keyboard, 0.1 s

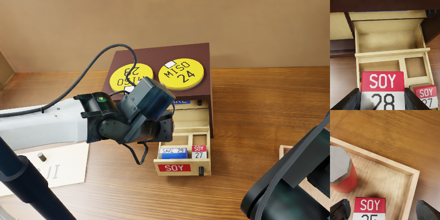R 303 612 374, 4 69 72, 99 -14 8, 56. L -93 527 466, 22 74 64, 97 -11 -20, 37. Camera 700, -12 71 70, 99 16 0

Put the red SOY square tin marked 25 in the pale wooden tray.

R> s1 L> d15 f5 w2 k1 q1 x37
